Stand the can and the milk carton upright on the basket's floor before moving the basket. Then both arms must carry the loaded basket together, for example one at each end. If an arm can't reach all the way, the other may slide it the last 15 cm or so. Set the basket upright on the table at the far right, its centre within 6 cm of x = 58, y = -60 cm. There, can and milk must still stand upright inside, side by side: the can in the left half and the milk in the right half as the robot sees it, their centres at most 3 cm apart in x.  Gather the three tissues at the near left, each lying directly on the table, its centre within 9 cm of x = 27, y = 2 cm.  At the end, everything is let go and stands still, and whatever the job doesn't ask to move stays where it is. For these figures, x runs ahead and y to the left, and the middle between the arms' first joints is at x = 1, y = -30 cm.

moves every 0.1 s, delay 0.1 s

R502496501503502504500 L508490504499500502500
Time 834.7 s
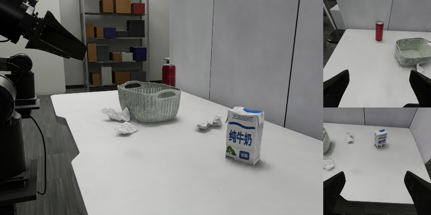C513 R465504374577553536546493411100 L408503514581550530538494408099

R504493502505505508500 L515480507498500504500
R507489503507507511493 L524471512497500505500
R509487503508508512493 L530467515498499504500
R510487504508509512500 L533468516498499503500
R511488504508509512500 L536472517498500503495
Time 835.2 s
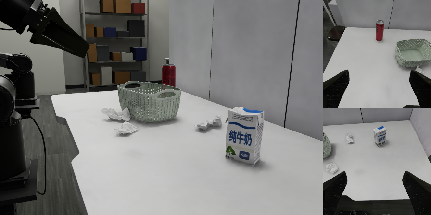C513 R468500374573560535538507408094 L416495518576558529540494409099

R512488505507509512500 L539476517498501503495
R513488505508510512500 L540478517498501504500
R515489505507510512493 L541482518498501504500
R518490504506511512493 L543485518498501503500
R519490504505512512500 L543488519499500503500
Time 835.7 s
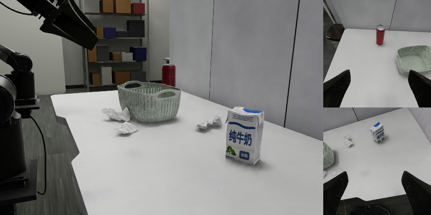C513 R474496376566568532524521405087 L430488524571565527540493409095

R522491504504512512500 L544492519499500503500
R525492504503513511500 L544495519499501503500
R527493504502513511500 L544498519499501503500
R530494504500514510493 L544501518499501503494
R532496506499514509493 L544503518500501503494
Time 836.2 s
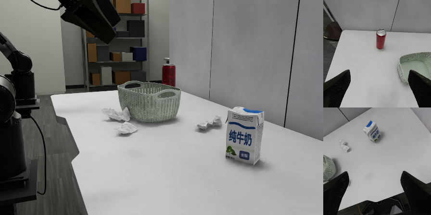C513 R485494378559577525503528404084 L447488532567571525540494409092

R533497506498514509500 L544505518500501503500
R536500508498515508500 L544509516500501503500
R538502510497515507500 L543510515500501502500
R538504512497515507500 L542512515499501502500
R539506514496515505493 L541514514499501502500
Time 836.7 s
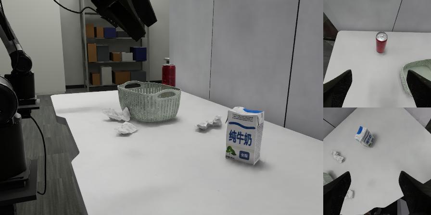C513 R499495381552584512480525405081 L463494539561576523540495408090

R540508516495515504493 L540516513499501502500
R540510517495515503500 L539517513500501502500
R529508511496511502500 L529512508
R528509512496511501500 L528513508500501501500
R529512515495511500500 L530516508500501501500
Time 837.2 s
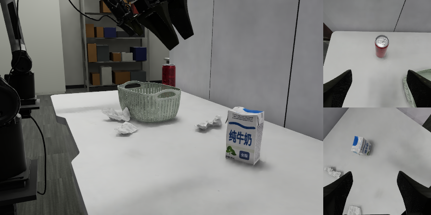C513 R513500387548588498462518409075 L475501544557579521539496408090

R534516519494512500500 L534520510500501502500
R526513514495509499500 L527516507
R525514515495509498500 L525515506500501500500
R526517517495509497500 L526516506500501500500
R530521521494511497500 L529519507500501501500
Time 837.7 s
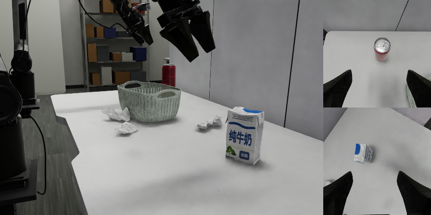C513 R525507394547587486450513414075 L484510547554582520539497408090

R523516516495508498500 L523515504
R521517516495507497500 L520513503
R519516515495507496500 L518511502500501499500
R519517515496507496500 L518510502
R516516513496506496500 L516509502500501500500
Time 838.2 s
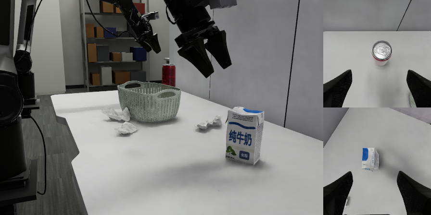C513 R533516401548585477442511419075 L491518549552584519538497408090

R511509508497504497500 L512505501
R509507507497503497500 L509501499
R508506506497503497500 L506498498
R508507506497503497500 L506497498
R507506505497503498500 L506497498
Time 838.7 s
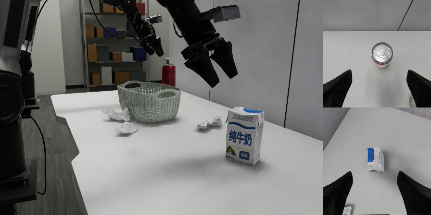C513 R537520405549583473439511421075 L492519550551584519538497408090

R506505504497502498500 L505498498
R506504503497502498500 L505498497
R506504504498502498500 L505498497
R505504504498502498500 L505498497
R504502502498501498500 L504498498
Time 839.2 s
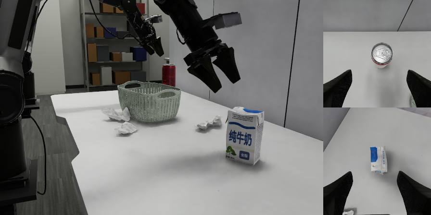C513 R538523407550582471437511423075 L493519550551584519538497408090

R503500500 L504498498
R502499499 L504499498
R502499500 L504499499
R502499500 L503499499
R502499500 L503498499
R502499499 L503498499
R502499499 L503498499
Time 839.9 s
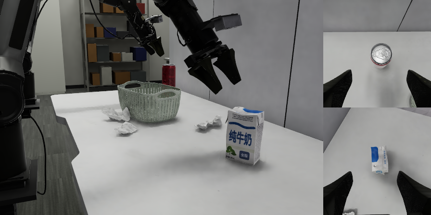C513 R539523407550581470437511423075 L493519550551584518538497407090

L503498499
L503498499
L503499499
hold
hold
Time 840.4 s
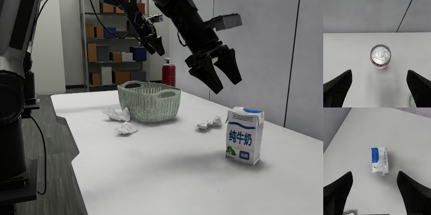C513 R539523407551581470437510423075 L494519550552583518537497407090

hold
hold
hold
R501509497496498502500 L506511502
R503518494493496504500 L512521503
R508530489491495506500 L517530505
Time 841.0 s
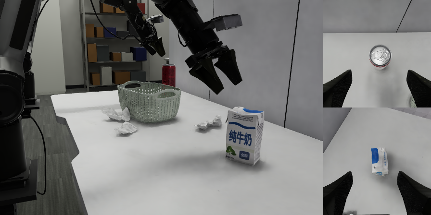C513 R539525407550580468438508422075 L495522550552584518537497407090

R513537485491495506500 L520534507
R513534485493496505500 L518528507
R515532484496497503500 L518525507
R517531484498498502500 L518523507
R516527486 L516519507
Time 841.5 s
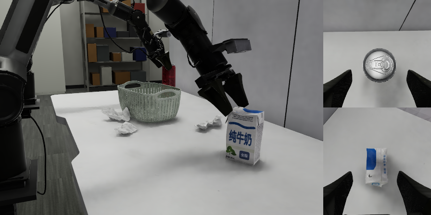C513 R545537402547580463441498419075 L502535552551584518537497407090

R513523488 L513516506
R507514492500499500460 L507508504501500498460
R503508495500499500460 L504502502501500498460
R501504497500500500460 L501499501501500499460
R500503498501500501460 L499500500500500500460
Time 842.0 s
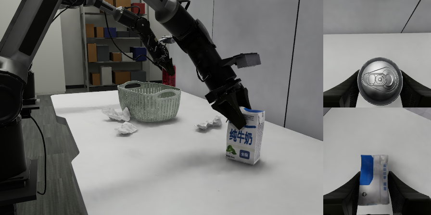C513 R548542400548580463442497419040 L506539553552583518537497407056

R500504498501500501461 L499500500500500500460
R500503498501500501461 L499500500500500500460
R500503498501500501461
R500490498 L499487500
R499477498501500500490 L499474500
R499459497501500499490 L498456500
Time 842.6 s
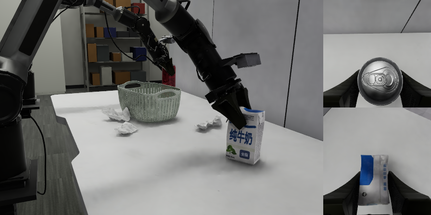C513 R547542400547580463442496418040 L505539553550585518537498407056

R500442497502500497490 L500439501
R502437498503500496490 L503431502502500495490
R502441498503500496490 L504430502502500494490
R501460498502500497490 L503448501502500494490
R500476498 L501466500501500495490
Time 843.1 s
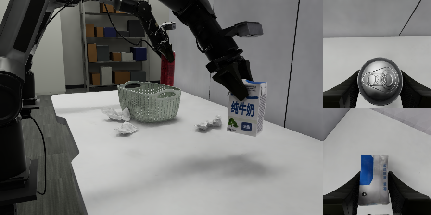C513 R548525399548580463441498419040 L505523554549586518537498407056

R500485499 L501477500501500496490
R501488500 L502480500501500496490
R501488500 L503479501501500495490
R502487500 L504479501501500495490
R502488500 L504480501502500495490
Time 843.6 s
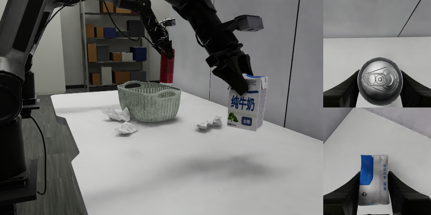C513 R547524399548580463441498419040 L504522553548586517537498407056

R502487500 L504480501502500495490
R502488500 L503481501501500495490
R502488500 L503481501501500495490
R501488500 L503481501502500495490
R501488500 L503481501502500495490
R501488500 L503481501501500495490
R502488500 L504481501501500495490
R502488500 L503481501502500495490
R501489500 L503481501502500495490
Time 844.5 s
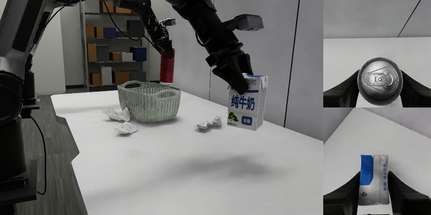C513 R547524399548580463441498419040 L504522553548586518537498407056

R501490500 L503481501501500495490
R501490500 L503481501501500495490
R501491500 L503481501502500495490
R501491500 L503481501502500495490
R501491500 L504481501501500495490
R501491500 L504481501501500495490
R501491500 L503481501502500495490
R501492500 L503481501502500495490
R501495500 L503481501501500495490
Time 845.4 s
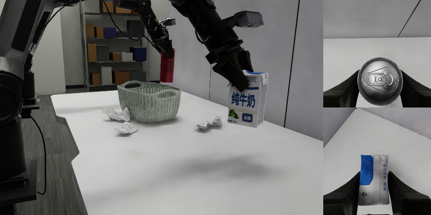C513 R547522399549579464442499419040 L504522553548586518537498407056

R501498500 L503481501501500495490
L503481501502500495490
L503481501502500495490
R494496511500495500490 L503481501501500495490
R487493522500491500490 L503481501501500495490
R481490533500486500490 L503481501502500495490
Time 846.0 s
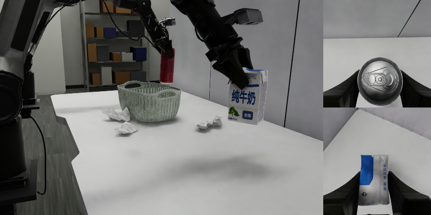C513 R547520401551579466444500417040 L504522553548586518537498407056

R477491539500484500490 L503481501501500495490
R477492539499484500490 L503481501501500495490
R477492539499484500490 L503481501501500495490
R477492538499484501490 L503481501501500495490
R477492539500484501490 L503481501501500495490
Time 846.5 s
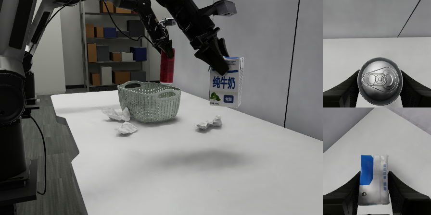C513 R537515418557579477464499407040 L504522553548586517537498407056

R485494527500489500490 L503481501502500495490
R485492527501489500490 L503481502502500495490
R484491531501487499490 L503482502501500495490
R480488537501485499490 L503483501501500495490
R485491529501488499490 L503483501501499495490
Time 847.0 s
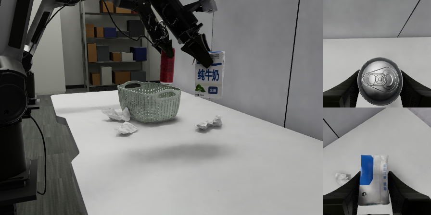C513 R530512430560579487480498402040 L504521553548586517537498407056

R485492530500488500490 L503483502502499495490
R484493532500487500490 L503483502502499495490
R481493537500485500490 L503483502502500495490
R478497542500484500490 L503483502501500495490
R477501543499483501490 L503484502501500495490
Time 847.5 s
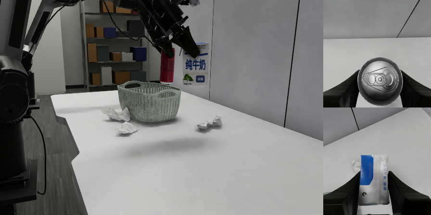C513 R522507444561579499498499400040 L504521553548586517537498407056

R478504543499483501490 L503484502502499495490
R478505543499483501490 L503484502502499495490
R479505545499483500490 L503484503502499495490
R479504545500483500490 L503484502501500495490
R478504546500483500490 L503484502501500496490
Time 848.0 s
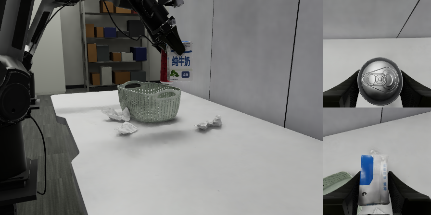C513 R513508460559580510520497402040 L504521553549586517537498407056

R478504546500482500490 L502484502502500496490
R478504546500482500490 L502484502502499496490
R478509546500482500490 L502485502502499496490
R479514545500483501490 L502485502502500496490
R480517543500484501490 L502485502501500496490
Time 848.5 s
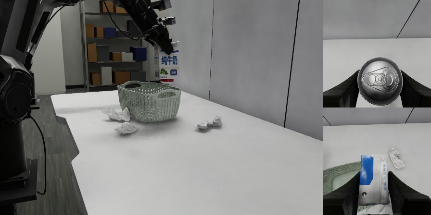C513 R504509476555581521541496409040 L505521553549586517537498407056

R486528533501488500490 L502485502501500496490
R492538523502492500490 L502485502502499496490
R496544516502495500490 L502485502502499496490
R500549511501497500490 L502485502502499496490
R501550508 L502485502501500496490
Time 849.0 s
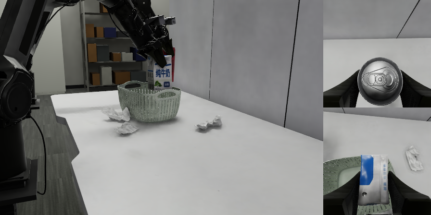C513 R500523484552582526551496414040 L505521553549586517537498407056

R501539506 L502485502501500496490
R501535506 L502485502502500496490
R501534505 L502485502502499496490
R502530505 L502485502502499496490
R501527504 L502485502502500496490
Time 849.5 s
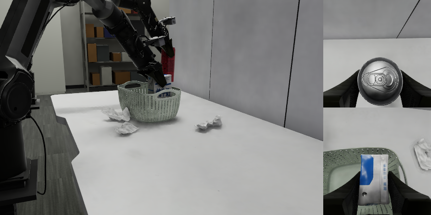C513 R500536484552581527551496414040 L505521553549586517537498407056

R501520503 L502485502501500496490
R501515503 L502485502501500496490
R501511503 L498477492502502496490
R500511502 L495469483502504496490
R500509502501500500518 L491463472501506496490
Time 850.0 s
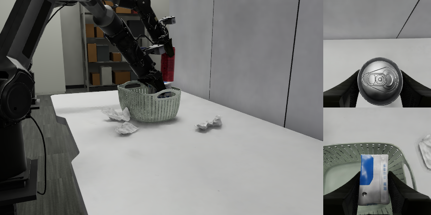C513 R500540485552581527551496414040 L504518552550585517536498407056

R500509502501500500518 L488462466501507497490
R500508502501499500516 L487465465501507498490
R496501499 L486470462500508498490
R492495496 L485475461500509498490
R489490493 L484479460500509498490
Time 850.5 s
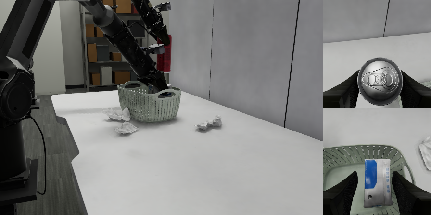C513 R500538485553579529551497414057 L499507538552584512526498403056

R487486486 L484484459500509498490
R488485480497499503500 L484487457500509498490
R489484476497498503500 L484490457500509498490
R501496472497496503500 L485491457500509497490
R513510468497494502500 L486491458500509497490
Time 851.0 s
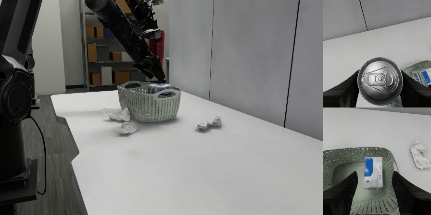C513 R497526479552579531554498416057 L492505521552585504512498401056

R522519467497493502500 L487491460500509496490
R527524467497493503505 L487496461500508496490
R527524469498493503505 L487502461500508496490
R526523471499493503500 L489505463500507496490
R525523472499492502507 L494516475501505496490
